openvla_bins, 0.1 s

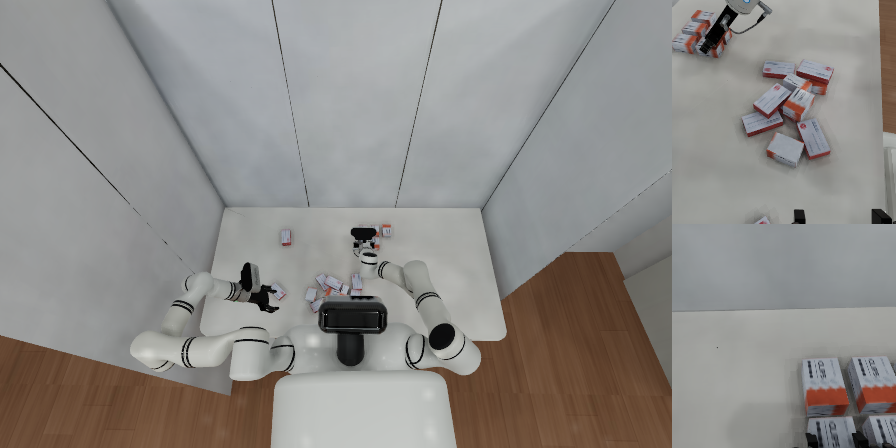R 118 81 1530, 1 -17 98, 100 -1 -2, 32. L -226 274 1276, 55 31 78, 22 84 -49, 58. Camera 1396, -2 -50 -87

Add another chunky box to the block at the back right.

128 128 128 128 128 128 188 128 128 128 128 128 128 255
